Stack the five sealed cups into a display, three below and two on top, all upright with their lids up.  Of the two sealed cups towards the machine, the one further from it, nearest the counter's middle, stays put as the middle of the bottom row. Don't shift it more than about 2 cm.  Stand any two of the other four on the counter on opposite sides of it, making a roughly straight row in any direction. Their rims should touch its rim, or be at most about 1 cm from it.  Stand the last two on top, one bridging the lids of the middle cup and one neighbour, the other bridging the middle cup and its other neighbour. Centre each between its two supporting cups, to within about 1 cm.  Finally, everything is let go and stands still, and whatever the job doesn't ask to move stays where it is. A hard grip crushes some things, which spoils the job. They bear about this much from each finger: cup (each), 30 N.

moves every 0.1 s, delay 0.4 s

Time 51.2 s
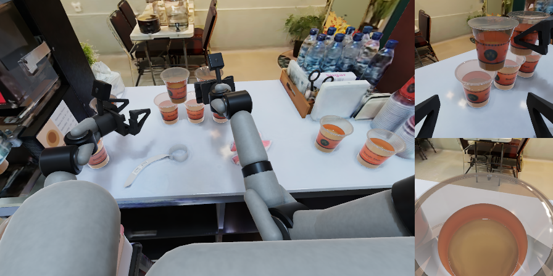C546 R495597408471534589595501531084e529596285 L442593377555515582583500444088e435603251

R502498492
R505496484
R507493476
R509500472
R510500470
R509496471
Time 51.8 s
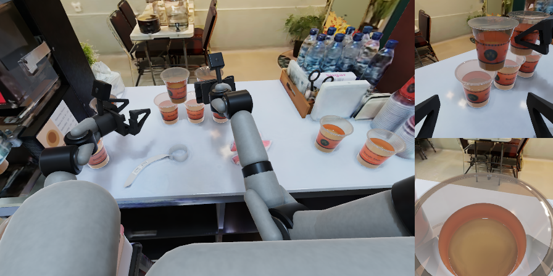C546 R495596407471534589595501531084e530597284 L442593377555515582583500444088e435603251

R505497482
R504494483
R507490478
R507485476
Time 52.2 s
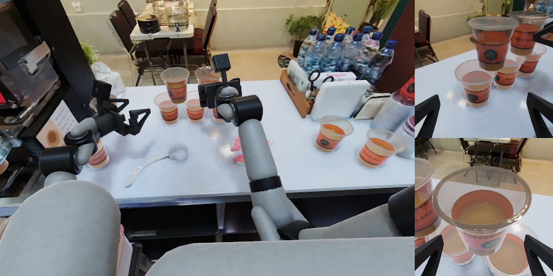C546 R499593397471534589595501531084e532601278 L442593377555515582583500444088e435603251

R508488479
R505495487
R503499495
R501502498
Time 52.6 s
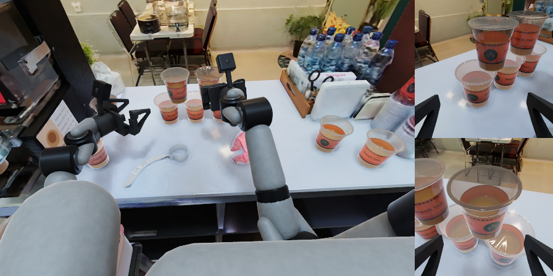C546 R500589389470534589595501531084e535604274 L442593377555515582583500444088e435603251

R500503498
R500503498
R500503498
R501502499
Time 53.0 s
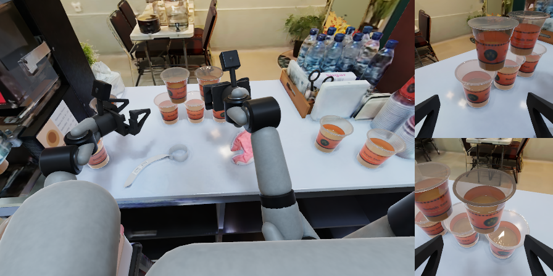C546 R502586386470534589595502532084e536605272 L442593377555515582583500444088e435603251

hold
hold
hold
hold
hold
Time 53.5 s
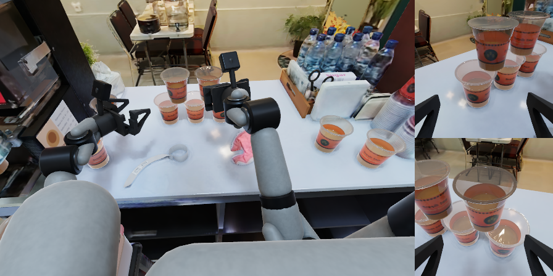C546 R502587385470534589595501531084e536605272 L442593377555515582583500444088e435603251

hold
hold
hold
hold
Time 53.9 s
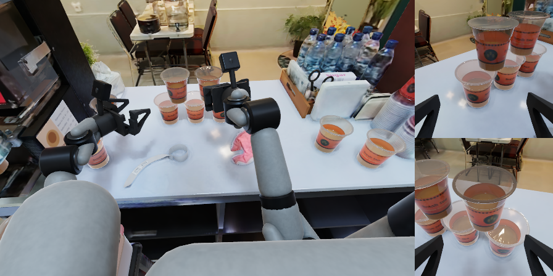C546 R502587385470534589595501531084e536605272 L442593377555515582583500444089e435603251

hold
hold
hold
hold
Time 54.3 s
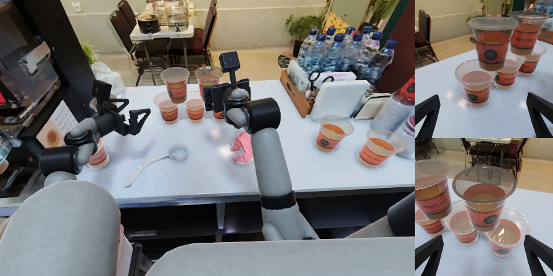C546 R502586385470534589595501531084e536605272 L442593377555515582583500444089e435603251

hold
hold
hold
hold
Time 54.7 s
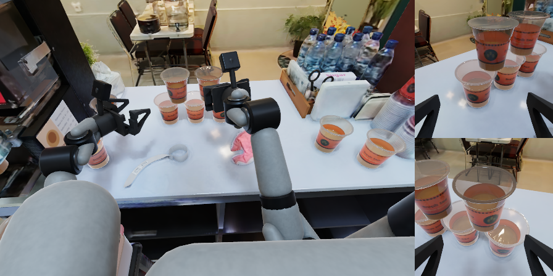C546 R502586385470534589595501531084e536605272 L442593377555515582583500444089e435603251

done
